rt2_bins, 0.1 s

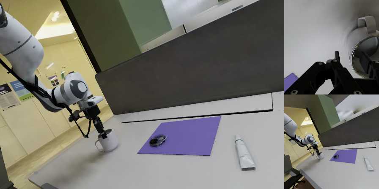R 528 306 103, -3 -2 -100, 58 81 -3, 42. Camera 111 -434 382, 72 66 -20, 55 -73 -40

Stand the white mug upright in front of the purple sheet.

0 128 128 126 128 128 128 134
